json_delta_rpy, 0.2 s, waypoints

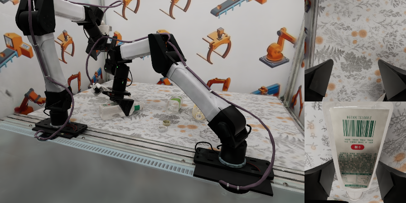R 205 152 21, -21 15 -97, 62 78 -1, 77. L 377 343 223, 72 10 -68, 13 -99 0, 93. Camera -505 -263 358, 88 34 -34, 36 -93 0

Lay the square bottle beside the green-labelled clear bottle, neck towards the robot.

{"right": {"position": {"x": 1.2, "y": 0.6, "z": -4.8}, "rotation": {"roll": -0.6, "pitch": 0.3, "yaw": -1.0}, "grip": 0.73}, "left": {"position": {"x": -0.1, "y": 0.1, "z": 0.2}, "grip": 0.98}}
